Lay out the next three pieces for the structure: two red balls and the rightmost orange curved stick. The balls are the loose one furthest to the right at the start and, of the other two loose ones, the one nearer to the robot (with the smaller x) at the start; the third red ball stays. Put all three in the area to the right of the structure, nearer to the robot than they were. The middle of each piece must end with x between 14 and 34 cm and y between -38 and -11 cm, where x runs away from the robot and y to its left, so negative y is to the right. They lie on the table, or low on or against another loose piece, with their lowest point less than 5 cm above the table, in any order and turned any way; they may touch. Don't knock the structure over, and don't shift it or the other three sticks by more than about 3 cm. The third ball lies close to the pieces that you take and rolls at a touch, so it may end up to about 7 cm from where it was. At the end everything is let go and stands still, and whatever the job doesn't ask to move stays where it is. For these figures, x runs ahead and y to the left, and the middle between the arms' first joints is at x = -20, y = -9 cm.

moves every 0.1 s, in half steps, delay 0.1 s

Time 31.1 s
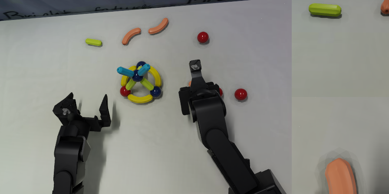C575 R512681295491584553599501516043e561658208 L436672292507538592600501492099e415668173

R512436443533498506500
R512442438531500505500
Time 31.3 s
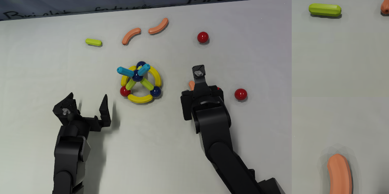C575 R512675291489577563599500517043e563659203 L436672292507538592600501492099e415668173

R509460464520502501500
R501480489508498502500
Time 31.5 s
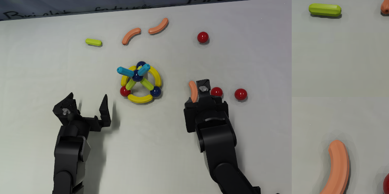C575 R513671285488571569599500517043e565661196 L436672292507538592600501492099e415668173

R504490505
R507494504
